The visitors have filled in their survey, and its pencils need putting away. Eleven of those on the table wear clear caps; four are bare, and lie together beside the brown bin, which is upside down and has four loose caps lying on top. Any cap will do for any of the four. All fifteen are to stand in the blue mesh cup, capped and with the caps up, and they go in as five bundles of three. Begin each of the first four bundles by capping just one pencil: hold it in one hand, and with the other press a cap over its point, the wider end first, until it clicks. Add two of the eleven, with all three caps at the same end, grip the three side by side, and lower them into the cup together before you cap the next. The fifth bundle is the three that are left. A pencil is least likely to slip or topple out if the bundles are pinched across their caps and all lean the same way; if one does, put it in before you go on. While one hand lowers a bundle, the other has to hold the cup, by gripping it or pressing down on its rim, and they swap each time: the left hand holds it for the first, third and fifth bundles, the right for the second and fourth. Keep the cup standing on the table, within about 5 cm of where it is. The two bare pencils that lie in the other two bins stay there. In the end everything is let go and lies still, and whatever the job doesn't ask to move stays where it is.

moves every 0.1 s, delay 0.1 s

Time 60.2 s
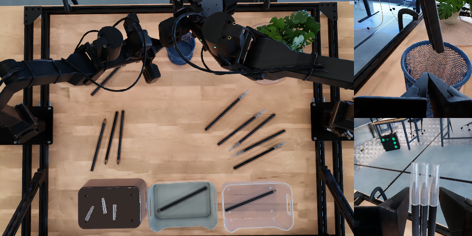C588 R498650324447528580585519550029 L491689310586539534537501407000

R499533497
R499538497
R499538498
R499532498
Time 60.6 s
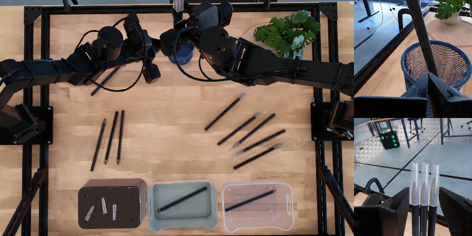C588 R498665323447528580585519550029 L491689310586539534537501407000

R499527498
R499520498
R499516499
R499511500
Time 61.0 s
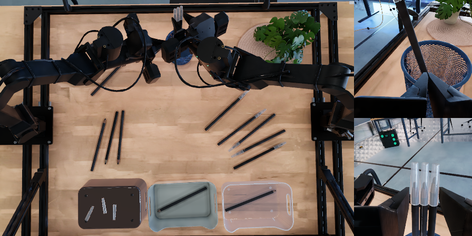C588 R498673322447528580585519550029 L491689310586539534537501407000

R499507499
R500503500
hold
R500498500
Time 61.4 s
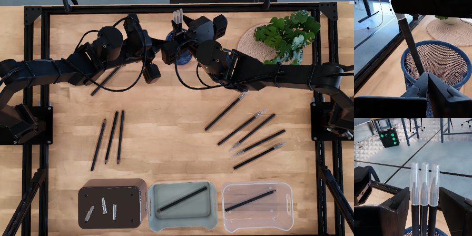C588 R498675322447528580585519550029 L491689310586539534537501407000

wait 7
R499500499500500501514
R500500500500500501511
R500499500500500500509
hold
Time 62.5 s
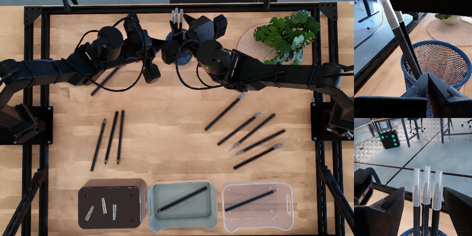C588 R498674322447527580584520550039 L491689310586539534537501407000

hold
hold
R507499489
R513497479
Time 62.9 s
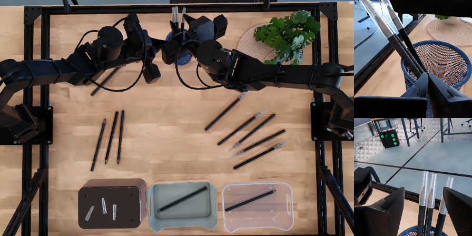C588 R500674320447528580585519550039 L491689310586539534537501407000

R519498460493500500500 L494490497
R522500447487500500500 L488479495
R516504436476500501500 L469483484503507504514
R510508433468499501500 L453489474507513506506
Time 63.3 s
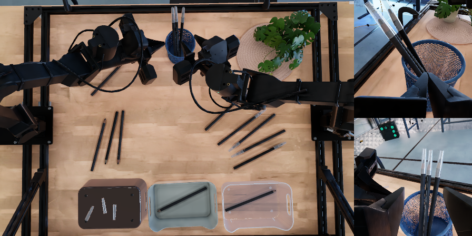C588 R506674301446540574584527546039 L485684307585541532535502406002

R507507432464500501495 L453505463515528516506
R506509431464499500495 L462514458521540522500
R506508431464499501494 L466518455524546525507
R507508430464500501500 L466518456524546524506
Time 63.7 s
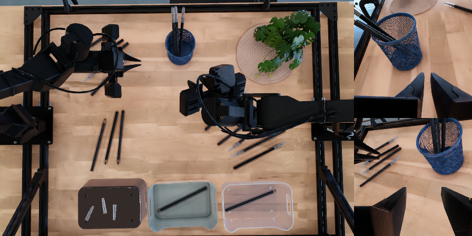C588 R510678271446574541584549524033 L466690288577564498473529408009

R506508430464500500495 L465517457524546524509
R506507431464500500500 L464518458524546524506
R505505446471499501500 L465518458523545525508
R504503460479499501500 L464519459524545525506
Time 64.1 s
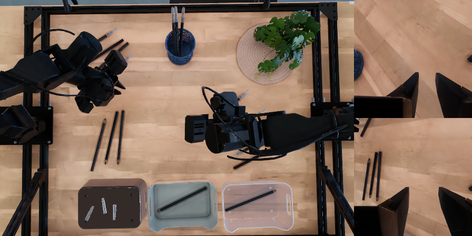C588 R512680248446584508584554502029 L454697273547587482421533449018

R503502482491500500500 L464517459524546524509
R501501494 L464517460524546524506
L472513469519536519506
L479510477514527514500
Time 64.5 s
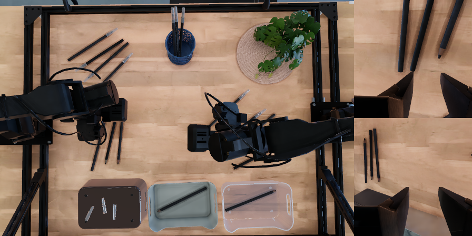C588 R513681243446584501584554498029 L439703256505600496401505516028

L490505489507513507500
L497501496502505502500
L502499500
hold
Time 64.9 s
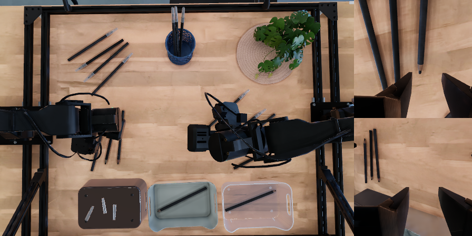C588 R513681243446584501584554498029 L437704254500600500403500524029

L502499500
L502499500
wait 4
L500507496
L499513492
L499522490500500500493
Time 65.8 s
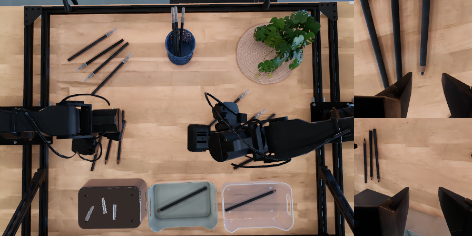C588 R513681243446584501584554498029 L438707253501600500403501525029

L499527491500500500493
L500520495500501500495
L500510499
L499503500500500501477
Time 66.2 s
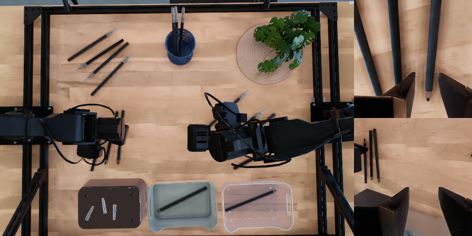C588 R513681243446584501584554498029 L438714250502600500403502525022

L499501500500500501477
L500500500500500500489
L499500500500500500493
L499501500500500500494
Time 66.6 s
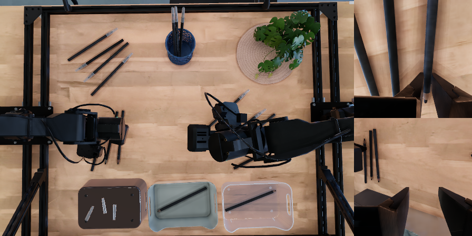C588 R513681243446584501584554498029 L438714250500600500403501525007

L500500500500500500494
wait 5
L505486500500499498493
L510473500500499496493
L537469502498496483493
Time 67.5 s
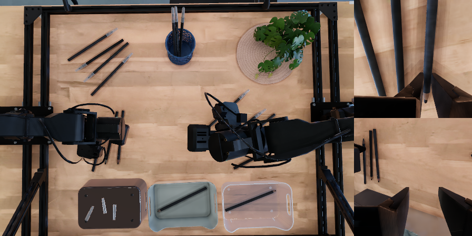C588 R513681243446584501584554498029 L440709250503600500403503525007

L562472503495494470493
L576474504494493464493
L576474504494493464493
R496504501500500508500 L574474504495492465493
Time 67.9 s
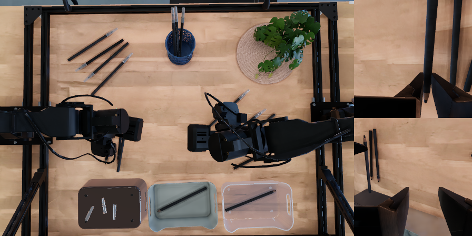C588 R513681243445583501583555498029 L470698252551586496415551513007

R492507501500500517500 L573474503495492465493
R488512501501500527500 L572476504494492466493
R485513501501500534500 L570478504494493466493
R480517501501500524500 L547489503497496480493
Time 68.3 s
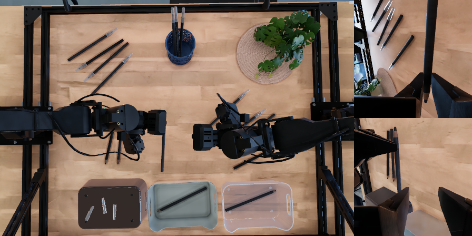C588 R508685243421562501562579498029 L495691254582557498443582502007

R474517501500500513500 L525499501499498493493
R478513501500500504500 L508504500
R485509500 L502503500
R493503500
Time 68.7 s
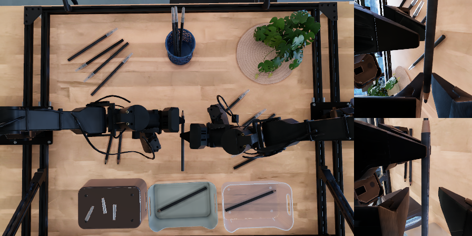C588 R500691244415553502552585498029 L502691254585552499448585501007

R498502500
hold
hold
hold
R500501500500500500488
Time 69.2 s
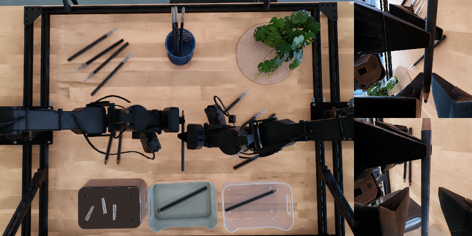C588 R500691244415553502552585498027 L502691254585552499448585501007

R500502500500500500488
R500501500500500500475
R500500500500500500482
R500501500500500500492
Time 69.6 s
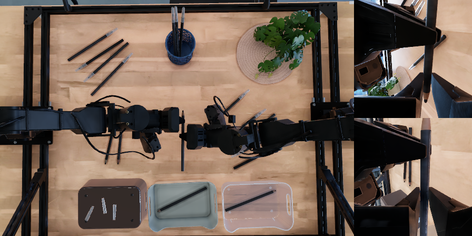C588 R499692244415552502552585498008 L502691254585552499448585501007

R500500500500500500493
R500500500500500500493
L500500500500500500515
L500500500500500500515
L500500500500500500513
hold
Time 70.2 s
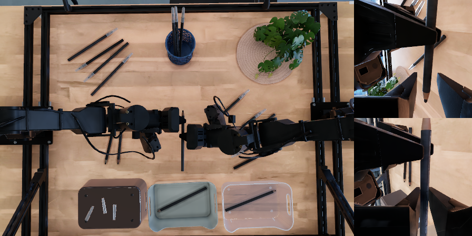C588 R499692244415552502552585498008 L502691254585552499448585501021

hold
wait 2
L486493498
L472486496500501501500
L457489475503505512500
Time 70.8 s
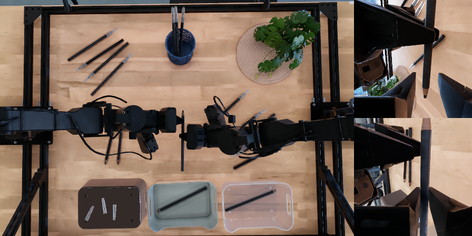C588 R499692244415552502552585498008 L495687252584554498446584502021

L448494456506509522500
L444498444507511526500
L444499445507511525500
L446497445507511525500
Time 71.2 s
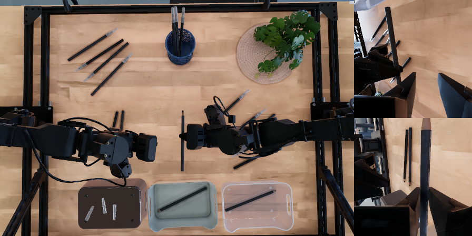C588 R499692244415552502552585498008 L476686233564577493425564516021

L445497445507511525500
L444498445507510525500
L444499445507511526500
L445498445507511526505
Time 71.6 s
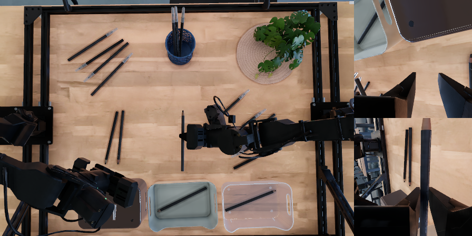C588 R499692244415552502552585498008 L451684208527596495411528535022

L444496445506511526505
L454497456505509520500
L466498467504506515500
L484499483503503508500
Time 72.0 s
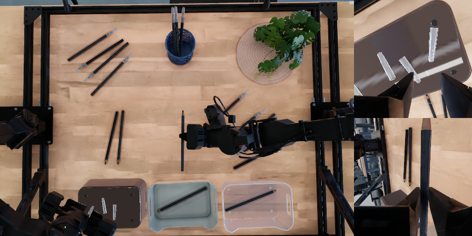C588 R499692244415552502552585498008 L435683191502600499411502546026

L495499495501501503500
hold
hold
hold
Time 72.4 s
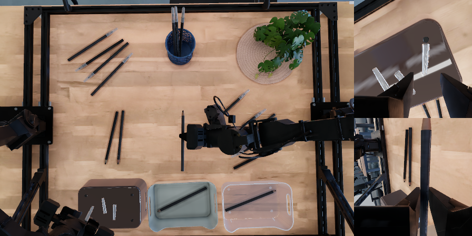C588 R499692244415552502552585498008 L435683190500600500411500546026

hold
L498507497
L496514494
L496522493
L496527495
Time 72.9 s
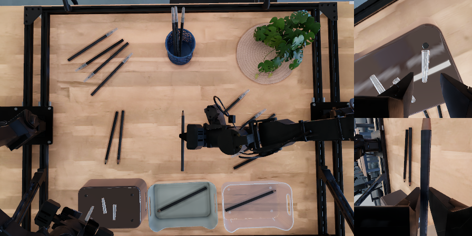C588 R499692244415552502552585498008 L433689188500600500412501547026

L498520497
L500510499
L500503500500499500474
L500501500500499500474
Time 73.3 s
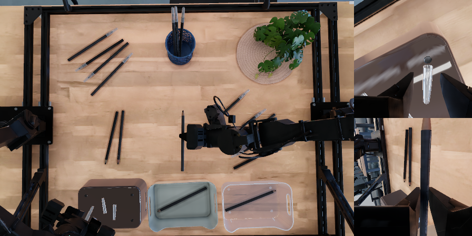C588 R499692244415552502552585498008 L433693188500600500411500546012

L500500500500500500485
L500500500500500500491
L500500500500500500491
L500500500500500500491
L503486504500500499491
L506473508500499498491
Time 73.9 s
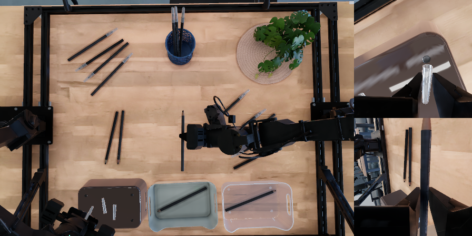C588 R499692244415552502552585498008 L434692188501600499411501546009

L524478531497495489491
L539491552495492482491
L549498562494491478491
L547498562495491479491
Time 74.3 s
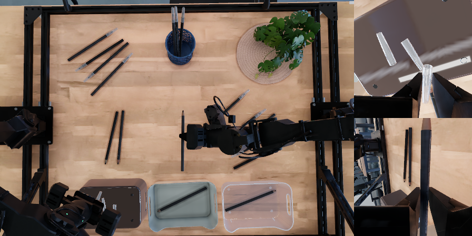C588 R499692244415552502552585498008 L446686206521598496410521537009

L546499562495492480491
L546499563495491479491
L546499563495491479491
L545498561495492479491
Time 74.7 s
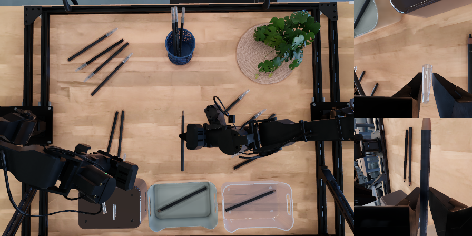C588 R499692244415552502552585498008 L464686231548587493416549524009

L545497562495492479491
L545497563495492479491
L545497562495492479491
L544498562495492480491
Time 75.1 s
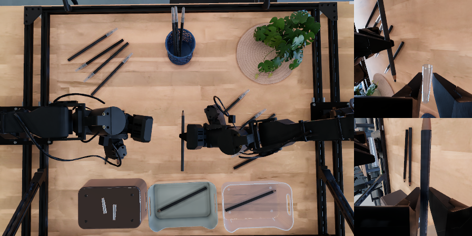C588 R499692244415552502552585498008 L484685260575566495434575509009

L546504552496493482491
L548509543496493484491
L538512520498496491491
L526513502499499497491
